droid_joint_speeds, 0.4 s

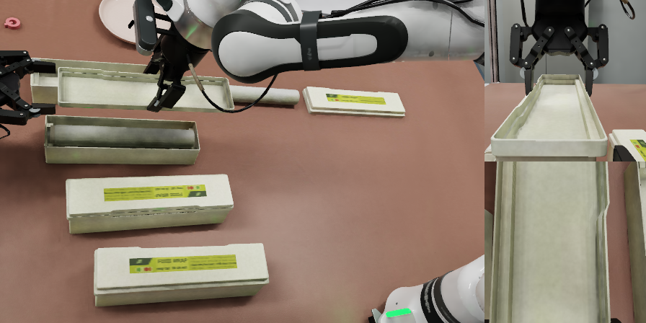R joints 23 30 29 -99 -3 138 -42, 451 38 202, 0 29 -96, 100 2 0, 80. L joints 70 85 -72 -141 -26 157 129, 449 207 197, 2 -100 2, -100 -2 0, 89. Camera -113 183 892, 48 -36 -80, -17 -93 32

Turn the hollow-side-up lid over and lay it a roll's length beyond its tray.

[0.00, 0.00, 0.00, 0.00, 0.00, 0.00, 0.00, 0.55, -0.02, -0.03, -0.01, 0.00, -0.07, 0.00, 0.04, 0.00]
